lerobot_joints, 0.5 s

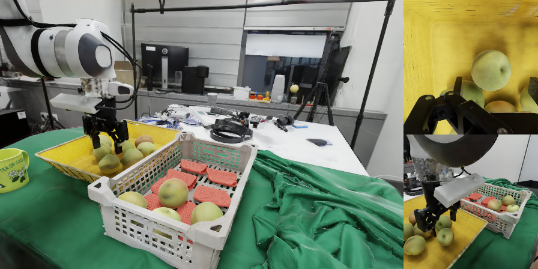R joints 11 21 9 -135 -7 156 22, 479 182 92, 0 0 -100, -8 100 0, 81. Camera 93 -297 357, 86 38 -34, 42 -91 5
{"j1.pos": 10.9, "j2.pos": 21.4, "j3.pos": 9.2, "j4.pos": -134.6, "j5.pos": -7.4, "j6.pos": 155.8, "j7.pos": 22.2, "grip.pos": 93}

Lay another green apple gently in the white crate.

{"j1.pos": 12.2, "j2.pos": 27.2, "j3.pos": 7.6, "j4.pos": -133.4, "j5.pos": -8.8, "j6.pos": 160.3, "j7.pos": 23.3, "grip.pos": 93}
